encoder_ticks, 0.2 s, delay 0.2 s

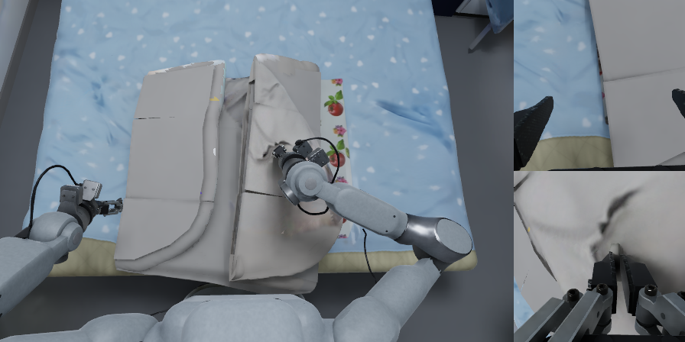R joints -1 40 -37 120 144 26 77, 498 -107 337, 49 15 -86, -63 -61 -47, 10. L joints 65 46 3 -131 -117 10 -9, 357 412 341, 43 5 -90, -14 -98 -12, 97. Camera 145 -1 1367, 27 -4 -96, -1 -100 4
2034,2504,1631,3417,3683,2342,2927,10,2793,2571,2086,562,711,2157,1950,97

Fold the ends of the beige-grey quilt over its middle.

2019,2566,1550,3364,3666,2366,2874,0,2793,2571,2086,562,711,2157,1950,96
